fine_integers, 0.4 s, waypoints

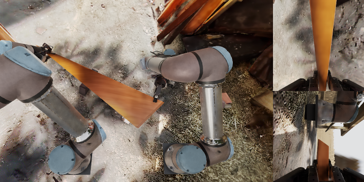R 330 -162 130, -95 32 1, 1 -2 100, 25. L 632 513 160, 47 -26 -84, -70 47 -53, 23. Camera 17 -4 1076, 37 -4 -93, 0 -100 5
33022,-16172,12974,10480,-14255,-14646,2451,63193,51342,16023,-13143,24271,-6767,2325

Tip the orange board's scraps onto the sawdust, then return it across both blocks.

33056,-15332,10541,10721,-14822,-14321,5,63403,51981,12748,-13367,24532,-6606,37
